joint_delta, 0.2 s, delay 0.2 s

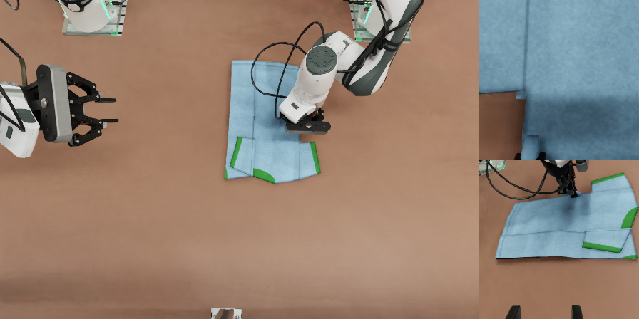R joints 4 20 9 -82 36 86 -80, 554 -244 390, -36 58 -73, 92 10 -37, 39. L joints -31 22 -6 -133 6 154 -42, 412 207 22, 2 1 -100, -3 -100 -1, 12. Camera 873 28 1040, -32 -1 -95, -2 100 0

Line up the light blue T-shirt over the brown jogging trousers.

R500500500500500500500499 L505498498495495506507489
